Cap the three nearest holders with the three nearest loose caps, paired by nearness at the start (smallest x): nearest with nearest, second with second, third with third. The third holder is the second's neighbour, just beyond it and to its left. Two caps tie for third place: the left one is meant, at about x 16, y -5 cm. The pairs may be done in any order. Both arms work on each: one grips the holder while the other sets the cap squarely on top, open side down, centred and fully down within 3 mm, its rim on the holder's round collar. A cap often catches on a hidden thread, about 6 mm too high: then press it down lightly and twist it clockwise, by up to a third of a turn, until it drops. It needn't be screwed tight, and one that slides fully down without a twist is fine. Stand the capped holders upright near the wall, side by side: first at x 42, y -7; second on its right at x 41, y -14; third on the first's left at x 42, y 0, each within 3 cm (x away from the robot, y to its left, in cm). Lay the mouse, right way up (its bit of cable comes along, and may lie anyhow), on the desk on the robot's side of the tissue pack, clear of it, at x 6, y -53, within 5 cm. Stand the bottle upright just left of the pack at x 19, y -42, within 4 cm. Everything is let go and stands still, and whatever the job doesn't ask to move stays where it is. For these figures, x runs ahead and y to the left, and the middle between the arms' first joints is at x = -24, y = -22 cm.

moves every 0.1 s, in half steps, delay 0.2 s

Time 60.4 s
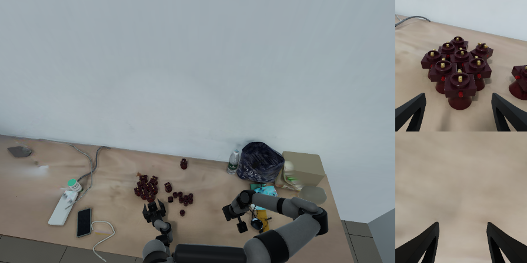C548 R546790359496599511407500465052e599683316 L437792378460521589591500541071e479763254

R448494504496494496500
R426490509496492498500
R446492502496494500500
R454496502496494498500
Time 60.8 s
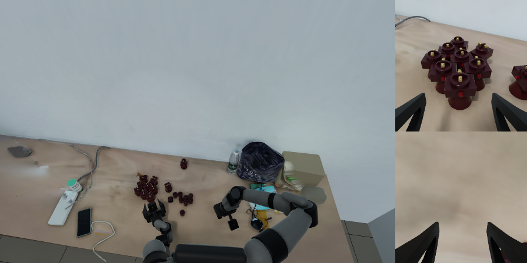C548 R535788360497600509408501461052e594685322 L437792378460521589591500541071e479763254

R446498502496494496500
R422492506496492498500
R446494498496494500500
R452500498494494498500
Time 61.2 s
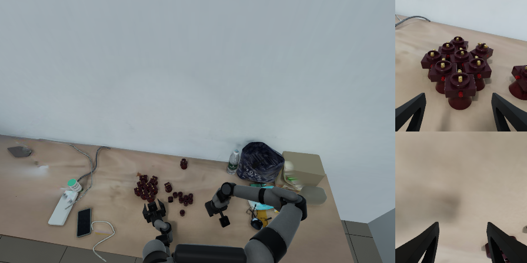C548 R524787363498600508409502458052e588687329 L437792378460521589591500541071e479763254

R448502500494494496500
R422496504494490500500
R444496497494492500500
R452500498496494498500
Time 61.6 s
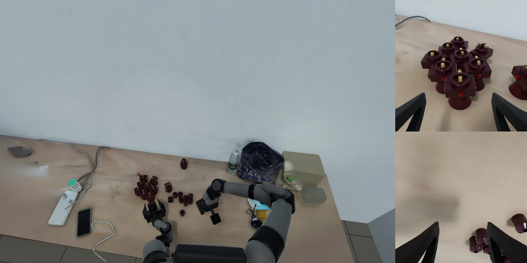C548 R512787365499600506411501455052e580690334 L437792378460521589591500541071e479763254

R444502501494492496500
R424498501494490498500
R444496495496492500500
R450506494496494500500
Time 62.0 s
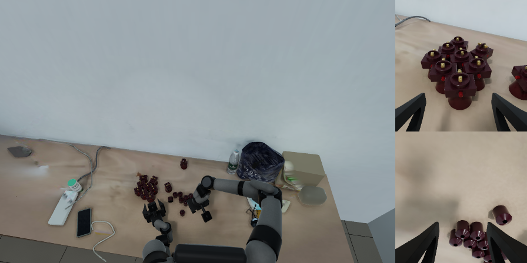C548 R501786366499600503413501451052e570693339 L437792378460521589591500541071e479763254

R452516502494496498500
R442516501496494498500
R456506492496494500500
R474514493
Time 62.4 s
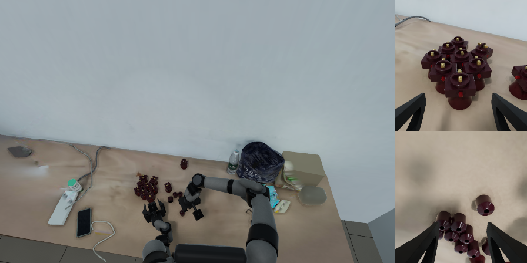C548 R490788368500600502414501448052e561697342 L437792378460521589591500541071e479763254

R486522499
R488526499
R484518493
R486514495498496498500
